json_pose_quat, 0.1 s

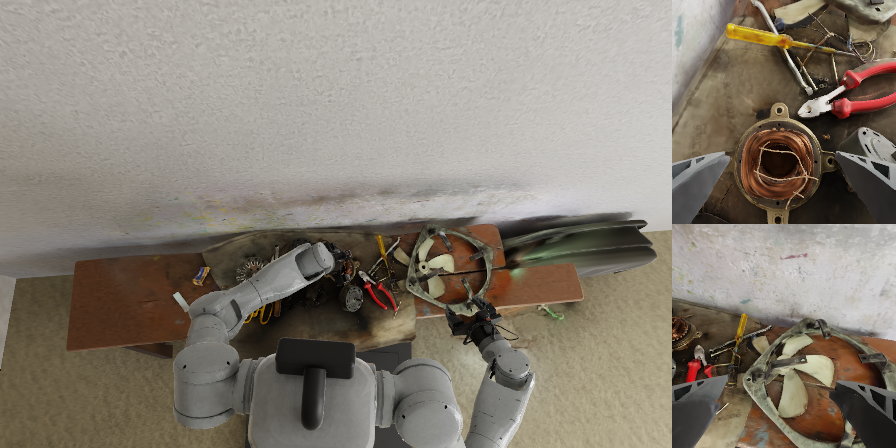R 246 -408 263, 74 30 -60, 36 -93 -2, 79. L 373 -41 115, 18 -39 -91, -91 -42 0, 79. Camera 62 -26 1494, 32 1 -95, 8 -100 1
{"right": {"position": [0.246, -0.408, 0.263], "rotation": [0.092, -0.879, -0.160, -0.439], "gripper": 0.079}, "left": {"position": [0.373, -0.041, 0.115], "rotation": [0.118, 0.822, -0.526, 0.183], "gripper": 0.079}}

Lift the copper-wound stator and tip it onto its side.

{"left": {"position": [0.372, -0.040, 0.114], "rotation": [0.117, 0.821, -0.528, 0.182], "gripper": 0.078}}
